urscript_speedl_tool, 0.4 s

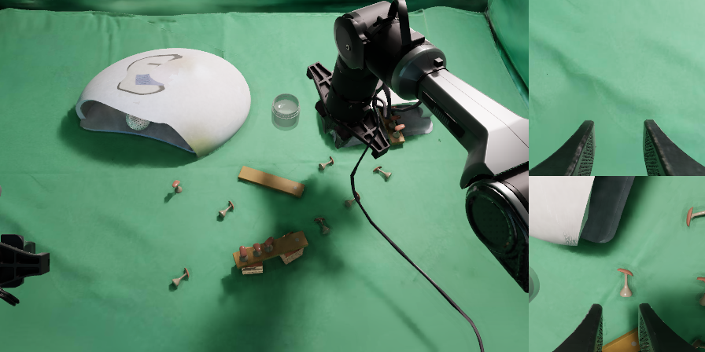R 108 593 420, -4 99 9, 54 10 -84, 22. L -298 528 206, 0 86 50, 100 0 0, 30. Camera 681, 0 86 50, 100 0 0

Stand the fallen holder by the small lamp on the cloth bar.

speedl(in_tool([0.003, 0.004, 0.030, -0.03, 0.00, -0.02]), a=5) # right
rq_move(202) # right
speedl(in_tool([0.000, 0.000, 0.000, 0.00, 0.00, 0.00]), a=5) # left
rq_move(179) # left
